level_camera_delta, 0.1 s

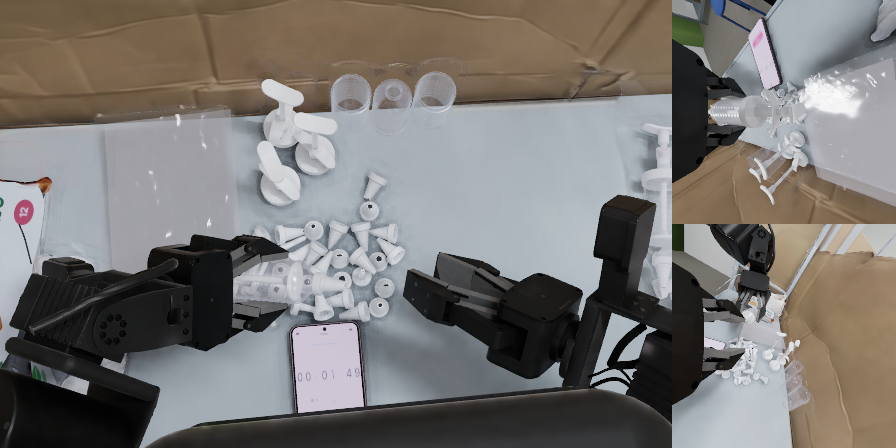R 86 735 89, -79 44 43, 60 69 39, 42. L -62 778 94, 62 76 22, 3 -30 95, 41. Camera 920, 0 98 19, 100 0 0

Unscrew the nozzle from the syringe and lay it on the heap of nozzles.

R483497501497495509499 L505494512506508497459
